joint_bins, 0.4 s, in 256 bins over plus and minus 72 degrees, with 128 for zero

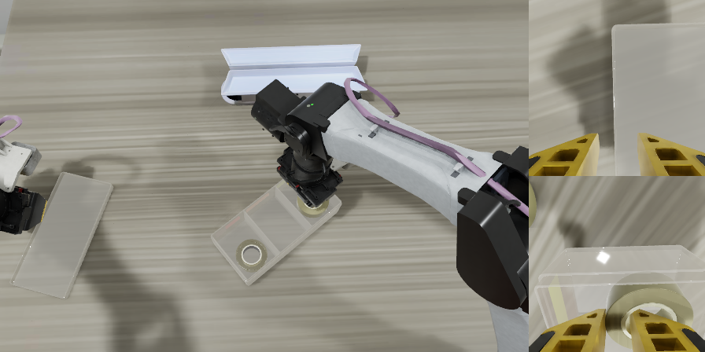R joints 42 126 101 -66 0 94, 313 -31 52, -1 -1 -100, -79 -61 2, 16. L joints 29 93 56 -40 14 44, 298 431 67, 31 -10 -94, -29 -96 0, 25. Camera 39 51 766, 39 -2 -92, -4 -100 0

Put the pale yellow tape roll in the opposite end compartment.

128 129 125 132 128 128 0 128 128 128 128 128 128 66
